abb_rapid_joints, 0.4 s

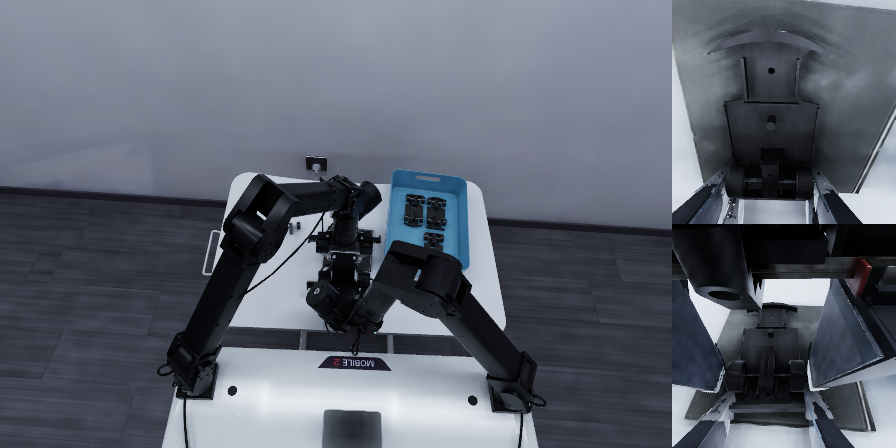R joints 67 135 55 35 59 40, 300 23 16, 91 -1 -41, -1 -100 1, 49. L joints -41 134 96 -52 0 -40, 324 24 23, -5 0 -100, 0 -100 0, 54. Camera -169 36 938, 54 1 -84, 4 -100 1
T_ROB_R: MoveAbsJ [66.5,135.3,54.9,35.3,58.6,39.9], vmax, fine, tool0;
T_ROB_R: g_MoveTo 49.0;
T_ROB_L: MoveAbsJ [-40.6,134.4,96.1,-52.3,-0.2,-40.0], vmax, fine, tool0;
T_ROB_L: g_MoveTo 54.1;

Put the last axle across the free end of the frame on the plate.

T_ROB_R: MoveAbsJ [66.5,135.5,55.2,35.4,58.5,39.7], vmax, fine, tool0;
T_ROB_R: g_MoveTo 38.9;
T_ROB_L: MoveAbsJ [-40.7,134.0,96.4,-53.0,-0.2,-40.1], vmax, fine, tool0;
T_ROB_L: g_MoveTo 65.2;
